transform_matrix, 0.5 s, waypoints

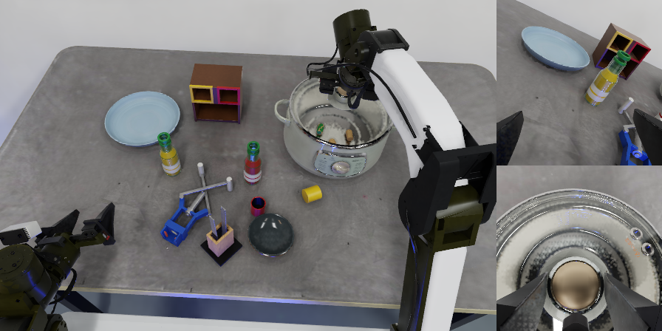R 520 -223 190, 54 -11 -83, -18 -98 1, 46. L 233 275 119, 96 -16 -24, -4 -89 45, 88. Camera -78 -30 726, 58 2 -81, 5 -100 1
right matrix: 0.822 -0.175 0.541 0.520 -0.139 -0.984 -0.107 -0.223 0.552 0.013 -0.834 0.190; gripper: 0.046
left matrix: 0.285 -0.041 0.958 0.233 0.419 -0.893 -0.163 0.275 0.862 0.448 -0.238 0.119; gripper: 0.088

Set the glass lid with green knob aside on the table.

right matrix: 0.822 -0.175 0.541 0.513 -0.139 -0.984 -0.107 -0.236 0.552 0.013 -0.834 0.222; gripper: 0.000
left matrix: 0.430 -0.023 0.903 0.232 0.474 -0.845 -0.247 0.254 0.768 0.534 -0.352 0.126; gripper: 0.051
